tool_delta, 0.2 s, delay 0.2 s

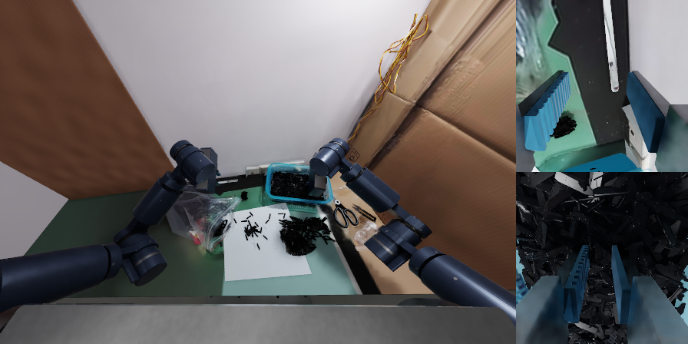R 235 644 430, -2 98 20, -19 19 -96, 16. L -180 596 434, 8 93 37, 0 -37 93, 39. Base. Head 0 52. Camera 703, 0 78 62, 100 0 0

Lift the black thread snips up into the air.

R553510436491517515515 L500500500500500500501 B500500500 E500499
